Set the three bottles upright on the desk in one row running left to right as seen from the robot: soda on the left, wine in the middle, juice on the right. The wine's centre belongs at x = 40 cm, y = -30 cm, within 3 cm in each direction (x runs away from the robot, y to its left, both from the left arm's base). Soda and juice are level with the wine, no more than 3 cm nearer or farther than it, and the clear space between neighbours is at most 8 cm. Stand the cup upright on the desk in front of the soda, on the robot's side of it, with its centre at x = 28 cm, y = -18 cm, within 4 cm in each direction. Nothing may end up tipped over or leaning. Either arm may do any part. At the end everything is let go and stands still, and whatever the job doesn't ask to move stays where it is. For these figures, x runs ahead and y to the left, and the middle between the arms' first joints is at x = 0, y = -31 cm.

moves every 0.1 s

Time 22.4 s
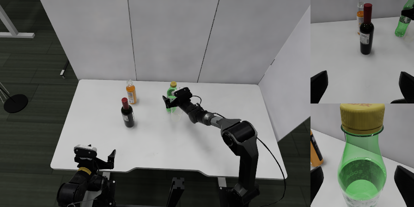C556 R520716417455535582588500548098 L444695330518552583598499479099

R499511499498500498500
R499510499
R499509499
R500507500
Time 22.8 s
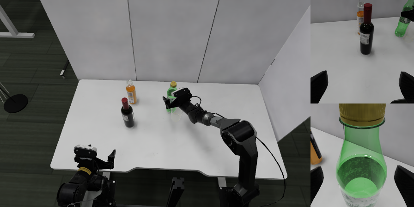C556 R520717418455536582588499548098 L444695330518552583598499479099

R500505500
R500503500
hold
hold
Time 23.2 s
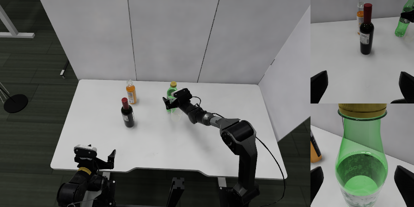C556 R520719417456537582588499548098 L444695330518552583598499479099

hold
hold
R499506503
R498513507
R498515508
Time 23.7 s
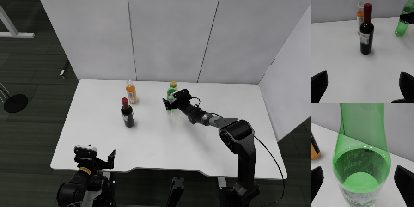C556 R520722418456539581588499548098 L444695330518552583598499479099

R497511509
R497502506502500502460
R498497505502500502460
R498493503502500501460
